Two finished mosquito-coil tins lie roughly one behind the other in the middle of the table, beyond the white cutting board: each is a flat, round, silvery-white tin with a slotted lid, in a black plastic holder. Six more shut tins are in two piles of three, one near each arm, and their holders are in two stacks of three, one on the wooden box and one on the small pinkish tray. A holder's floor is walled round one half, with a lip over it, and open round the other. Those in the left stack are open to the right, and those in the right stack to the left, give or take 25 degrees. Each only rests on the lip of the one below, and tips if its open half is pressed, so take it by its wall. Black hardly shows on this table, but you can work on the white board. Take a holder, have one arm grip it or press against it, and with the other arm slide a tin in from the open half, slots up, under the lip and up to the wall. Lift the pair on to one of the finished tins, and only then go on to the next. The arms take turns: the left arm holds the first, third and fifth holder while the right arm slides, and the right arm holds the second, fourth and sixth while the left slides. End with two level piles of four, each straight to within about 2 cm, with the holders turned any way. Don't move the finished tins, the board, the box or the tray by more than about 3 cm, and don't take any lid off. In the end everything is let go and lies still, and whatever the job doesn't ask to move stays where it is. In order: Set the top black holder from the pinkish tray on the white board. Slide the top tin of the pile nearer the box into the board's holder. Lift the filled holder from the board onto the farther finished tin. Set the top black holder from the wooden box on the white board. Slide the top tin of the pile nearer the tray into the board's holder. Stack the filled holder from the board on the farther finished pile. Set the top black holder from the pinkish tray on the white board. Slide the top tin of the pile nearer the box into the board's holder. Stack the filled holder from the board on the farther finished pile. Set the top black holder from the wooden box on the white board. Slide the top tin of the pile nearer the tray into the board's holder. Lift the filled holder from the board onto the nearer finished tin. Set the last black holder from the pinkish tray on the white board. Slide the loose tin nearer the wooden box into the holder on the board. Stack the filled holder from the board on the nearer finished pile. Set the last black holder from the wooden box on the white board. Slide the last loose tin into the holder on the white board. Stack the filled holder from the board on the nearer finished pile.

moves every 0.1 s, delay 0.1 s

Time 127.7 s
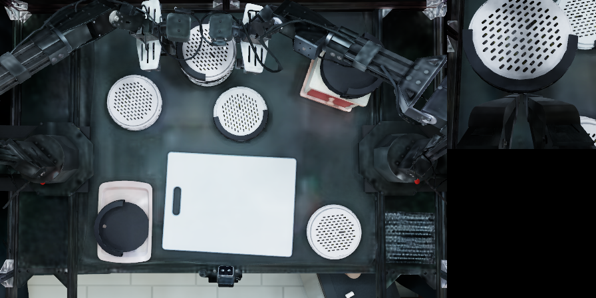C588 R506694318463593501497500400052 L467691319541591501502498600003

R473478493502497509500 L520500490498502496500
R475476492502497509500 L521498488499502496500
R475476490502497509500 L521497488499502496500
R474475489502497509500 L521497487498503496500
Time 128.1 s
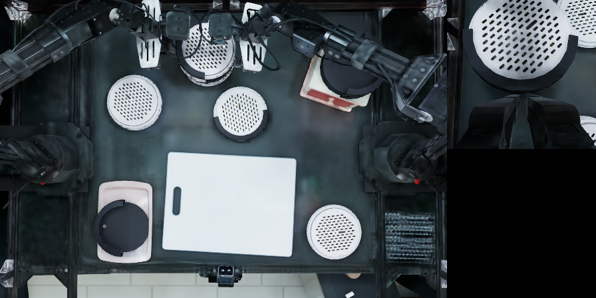C588 R505696319463593502496500400052 L466692321541591501502498600003

R475475488502497509500 L521498486498503496500
R475475489502497509500 L521497486498503496500
R474476488502497509500 L520498486498503496500
R474476489502497509500 L520497487499503496500
R475476489502497509500 L521497486498503496500
R474475489502497509500 L520497486498503496500
R473477490502497509500 L519500487498503496500
R470480490502497509500 L517503488498503496500
R475484492502497508500 L513506489498502497500
R481485494502497507500 L510509489498502498500
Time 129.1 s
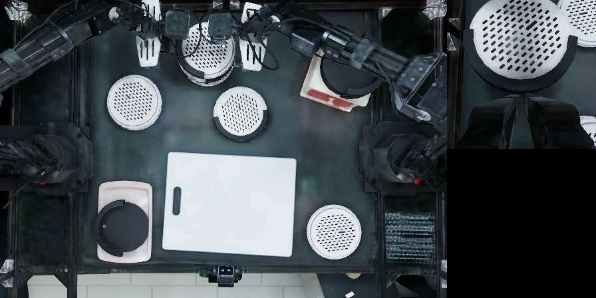C588 R505697319463593502496500400052 L466692322542591501502498600003

R494487498502497508500 L499513490498502498500
R507491502502497507500 L488517492497502499500
R511486501502500506500 L486510492497501499500
R515482503502503504500 L483503493
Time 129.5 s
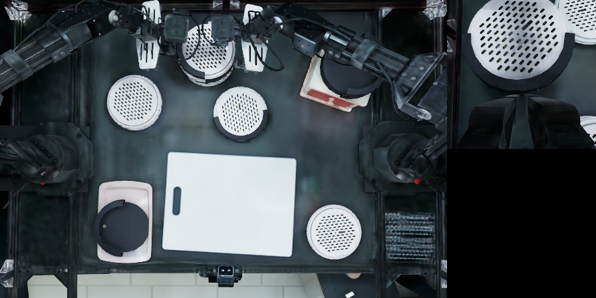C588 R506699319461592501499501400052 L466695321543590500505497600003

R523472505502507502500 L480494490498500501500
R530467505502510501500 L477489487498501501500
R536465505502512501510 L475490485497502501540
R538465505502512500510 L473494485497502502540
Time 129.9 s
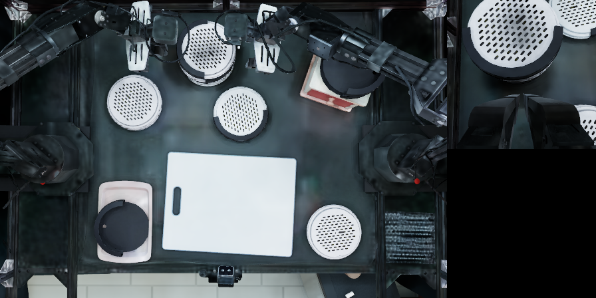C588 R514695318462593504492501400054 L460691318544590500507497600010

R539466504501512500506 L473497485497502502533
R539467503501512500500 L472500484497502502514
R539468503501512500500 L469505483497502502505
R540469502501512499500 L468507482497502502500
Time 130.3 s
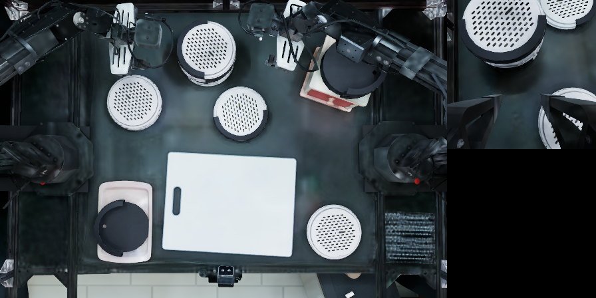C588 R528688319466594508478501402061 L452687315543590499510497599049

R527475503502508500500 L477507486497501501500
R528477502501508500500 L478510486496500501500
R532476501501509500500 L475513483496501501500
R538472502500511499500 L470514482496501502500
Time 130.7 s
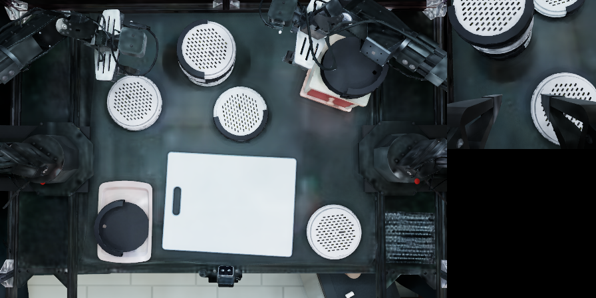C588 R538682319470595511469502405061 L445687311543590498513496599049

R527477503501509500500 L478511486496501501500
R528479502501509500500 L478514485496501501500
R532478500500510500500 L475517482496501502500
R539475501500512499500 L471519480496501502500
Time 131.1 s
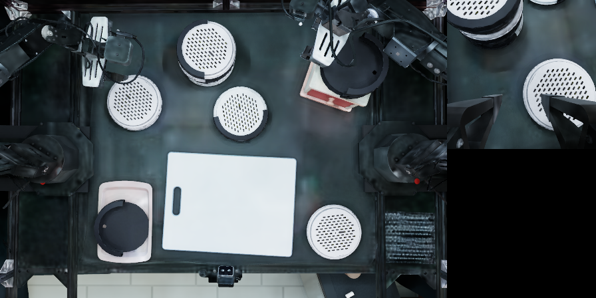C588 R549677319474596514459502409061 L437689308542591497515496599049

R528481502500509500500 L479516484496501501500
R528483501500508500500 L478519484496501501500
R534484500500510499500 L475523481495501501500
R540483500500512499500 L472525480495501502500
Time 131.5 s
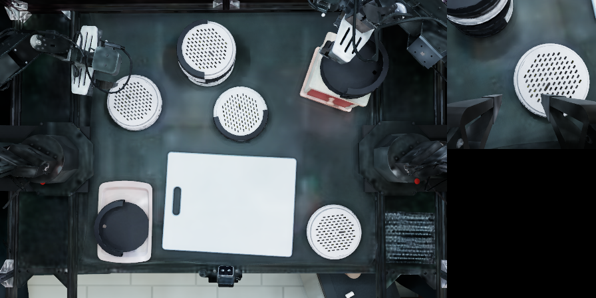C588 R559672319478596515449502414061 L430692304541591497518495598049

R542487500500513499500 L472524481495501501500
R541490500499512498500 L474523480495501501500
R537492500499511498500 L477522482495500501500
R524493500500508500500 L485517485495500501500
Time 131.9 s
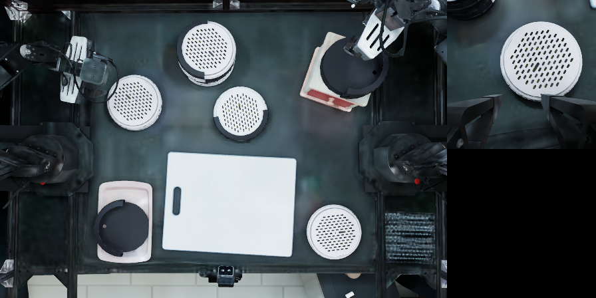C588 R573670319484597516438502422061 L421698301540592496521495598049

R520498499500507500500 L488515486495500501500
R517501499500506500500 L489515485495500501500
R517502500500506500500 L489514486495500500500
R516501501500505500500 L491514486495500500500
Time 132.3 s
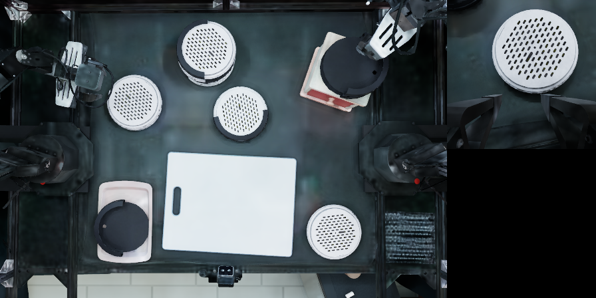C588 R580670318486598515433502426061 L417700299539592495522495597049

R512499501501504501500 L492513487495499500500
R509499501501503501500 L494511488495499500500
R507499501 L495510488495500500500
R506500500501502501500 L495510488495500500500
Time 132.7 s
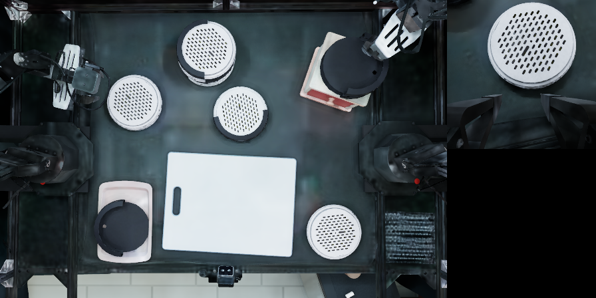C588 R584672318488598515429502429061 L415701298539592495523495597049

R507502500 L495510488495499500500
R507501501501502501500 L495511488494499501500
R505499501 L496510489495499501500
R503497502 L497510489495499500500
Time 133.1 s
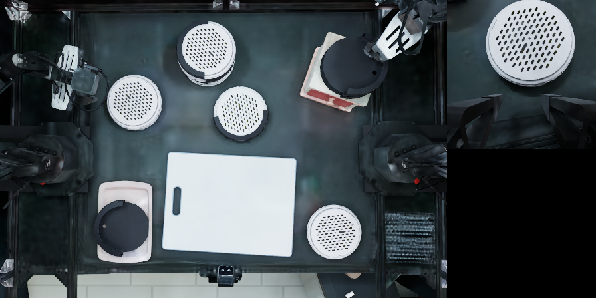C588 R586674318488598515428502430061 L414702298539592496523495597049

R501496501 L498509489495499500500
R501496501 L499508490494499500500
R501496502 L498509489494499500500
R501496501 L498508490495499500500
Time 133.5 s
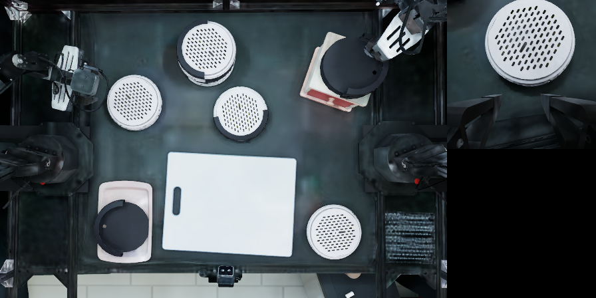C588 R586674318488598515428502431061 L414702297539592495523495597049

R501496501 L498507491495500500500
R500497501 L499504495
L500503497
hold
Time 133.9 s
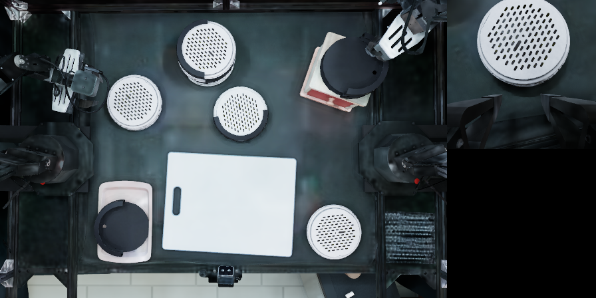C588 R587673318487598516428502431061 L414704295539592492523499597049

hold
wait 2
R500506500
R501512501
R501517500
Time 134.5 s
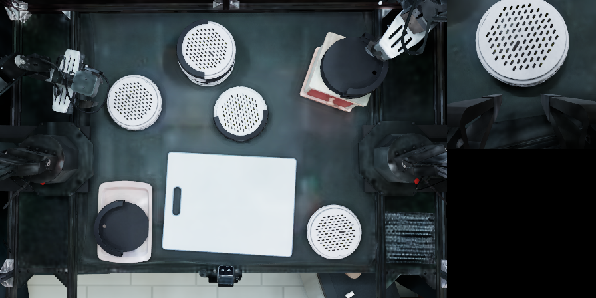C588 R586674319487598517428502431061 L414704295539592491523500597049

R501521499
R501516499
R501511498
R501508498498501499460
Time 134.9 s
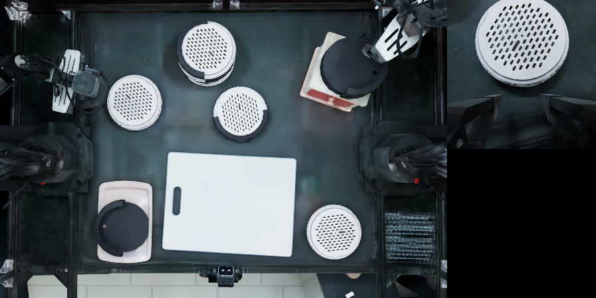C588 R587677319487597518428503431061 L414704295539592491523500597049

R501507498498500499460
R501506497498500499460
R501506497498500499473
R500505498498500499482
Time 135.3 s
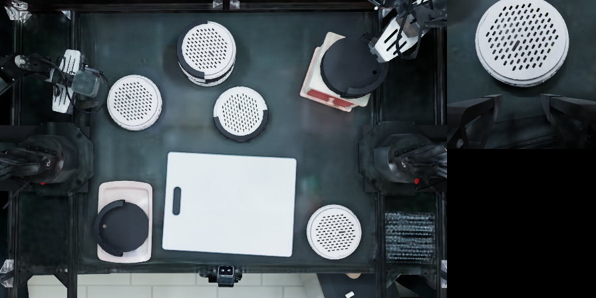C588 R587678319487598518428503431020 L414704295539592491523500597049

R501504498499500499482
R501505498498501499482
R501501498 L500499500
R501495498 L499499499
R496484494499499499490
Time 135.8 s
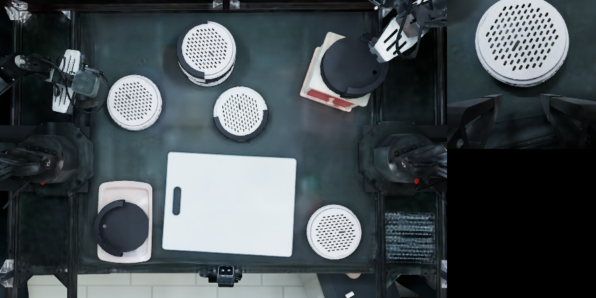C588 R587678319487598517428502431020 L414704295539592491523500597049

R491473491
R480469485501497501490
R474470479502495501490
R478478484502496501490
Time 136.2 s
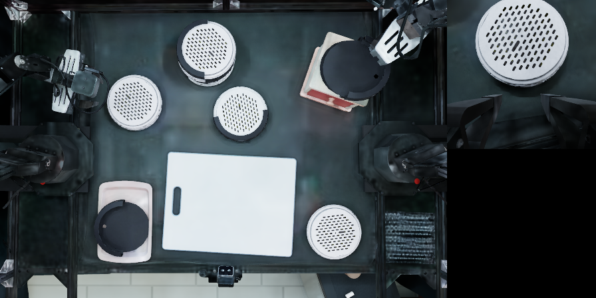C588 R584672314488598514428501430020 L414704295539592491523500597049

R477486481502496501490
R474491478503497501490
R471493474502496501490
R471499472502496501490
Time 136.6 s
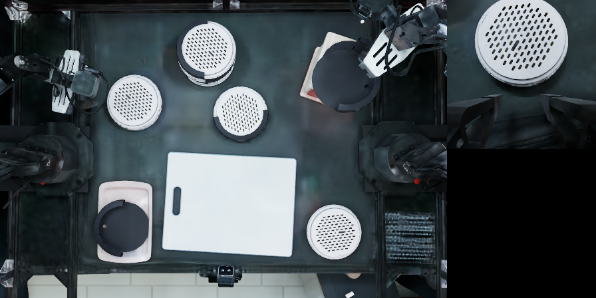C588 R575669307487598514431502428020 L414704295539592491523500597049

R472504472501496501490
R471505472501496501490
R471508472501496500490
R472511472501496500490
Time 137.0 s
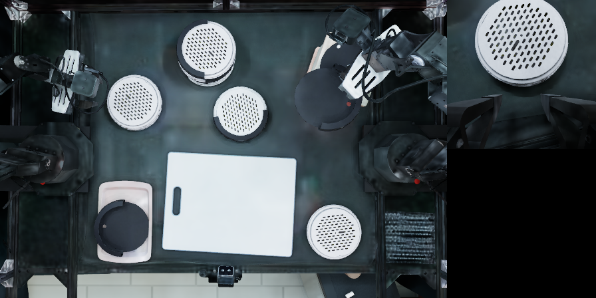C588 R565671298486598514433501425020 L414704295539592491523500597049

R472515471501495500490
R481510482501497500490
R481511482501497500490
R479513480501498500490
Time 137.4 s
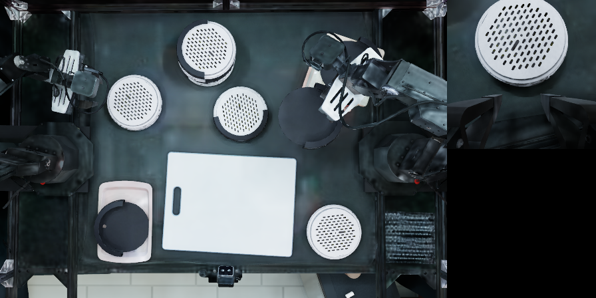C588 R557675289485598514436502423020 L414704295539592491523500597049

R473516474501496500490
R480511480500496500490
R481511480501496500490
R478513479501498500490
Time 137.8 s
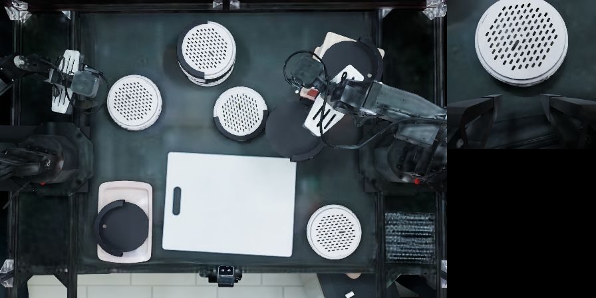C588 R549680282485598514438501421020 L414704295539592491523500597049

R472516472501496500490
R480511479501496500490
R479509481501496501490
R476511480501497501490
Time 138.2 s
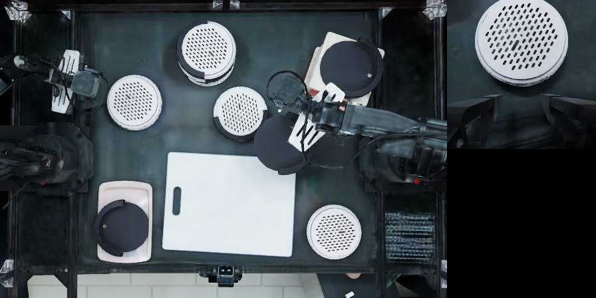C588 R542685274485598513441502419020 L414704295539592491523500597049

R470513473501496501490
R476507481501497502490
R476506481501497502490
R473508479501497502490
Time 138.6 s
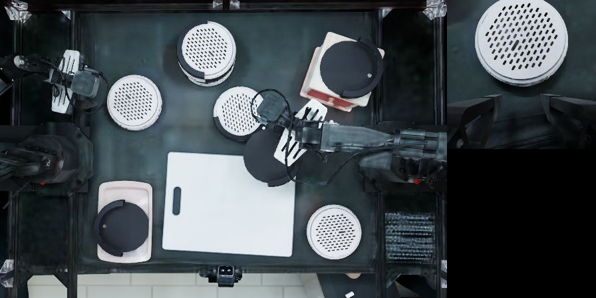C588 R536691267486598513443502418020 L414704295539592491523500597049

R468510473501496502490
R476505480501496502490
R476505480500497503490
R472507478500497503490
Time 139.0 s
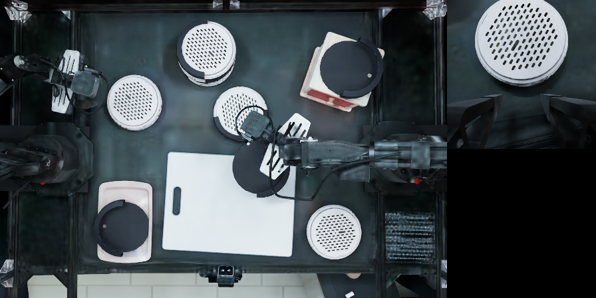C588 R528696259486598512446503416020 L414704295539592491523500597049

R468510473501496503490
R475504479501497503490
R476504479501497503490
R473506478500497503490
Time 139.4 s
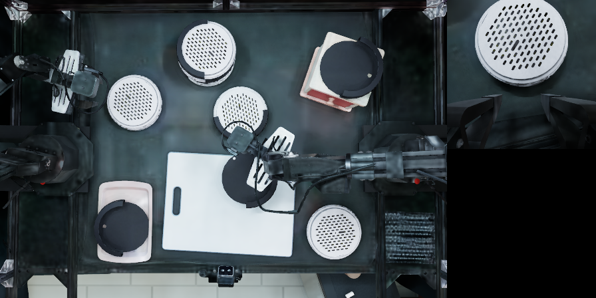C588 R521701252485598512448503415020 L414704295539592491523500597049

R471507476500496503490
R476503479500497502490
R479501482501498502490
R482500485501498503490
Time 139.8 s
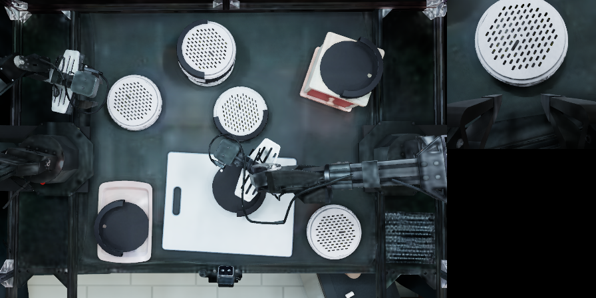C588 R514705246485598511450503413020 L414704295539592491523500597049

R484499486500498503490
R485497488500498503490
R486495489500498503490
R487495489500499503490
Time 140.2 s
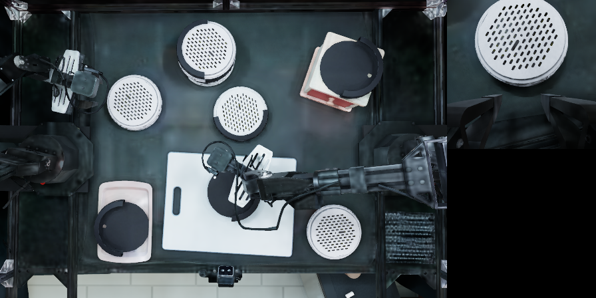C588 R510708242485598511451503413020 L414704295539592491523500597049

R488495490500499503490
R488494491500499503490
R488494491500499503490
R490493492500499503490
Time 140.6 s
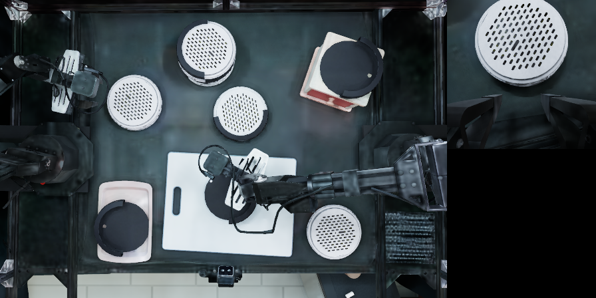C588 R508709240485598511452503413020 L414704295539592491523500597049

R492492494500499503490
R493491495500499503490
R494491495500499503490
R495492497
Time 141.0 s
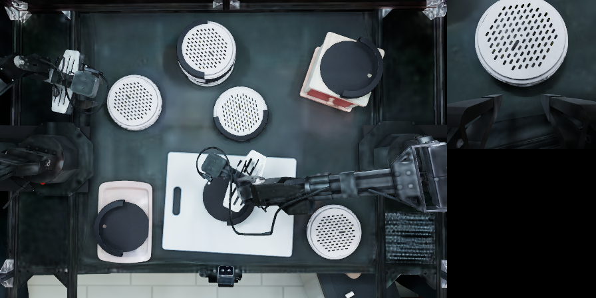C588 R507709239485598511452502412020 L414704295539592491523500597049

R496494499
R497494499
R499495500
R499496500
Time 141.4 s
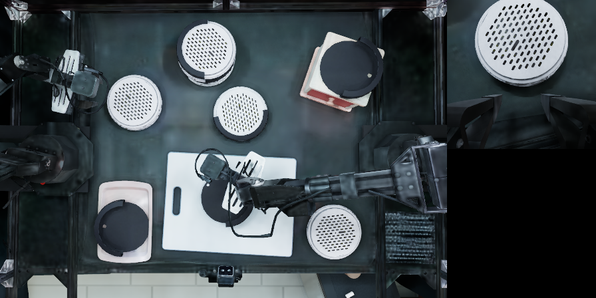C588 R506708239484598511452502412020 L414704295539592491523500597049

R499496499
hold
hold
hold
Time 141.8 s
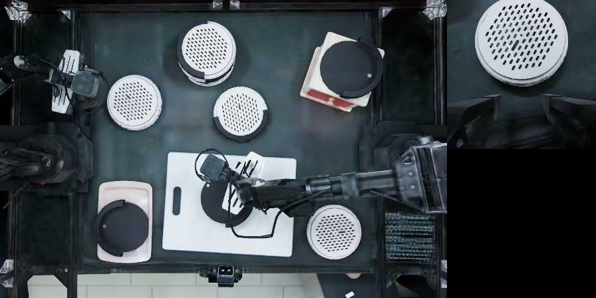C588 R506708239483598511453502412020 L414704295539592491523500597049

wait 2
R500506500
R500510500
R501511501500500500521
R504511502500500498521
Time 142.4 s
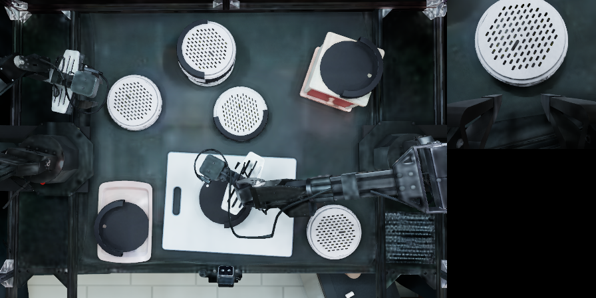C588 R505707238481598511452500412021 L414704295539592491523500597049

R505510502501500497516
R506511502501500497500
R506511502501500497500
R506511501501500497500
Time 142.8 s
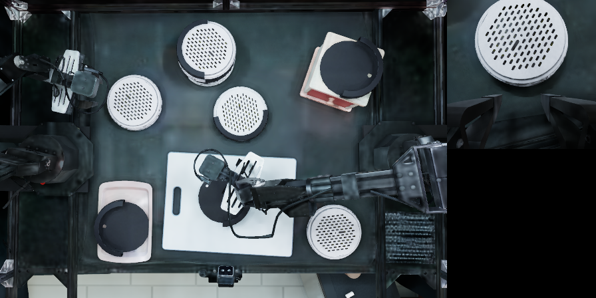C588 R504707238480597511453500412039 L414704295539592491523500597049

R505510501
R503502501
R502493501
R496482506501498501500
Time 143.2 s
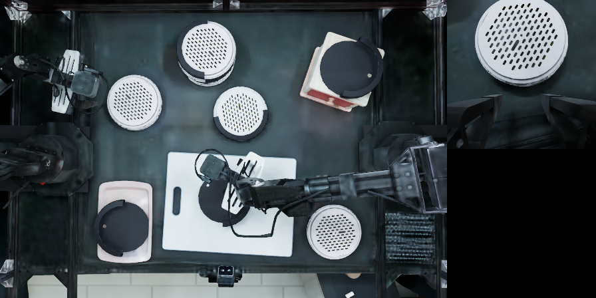C588 R506709239483598512452502412039 L414704295539592491523500597049

R488470510501497504500
R476468520502497508500
R468473529503497510500
R471480527503498508500
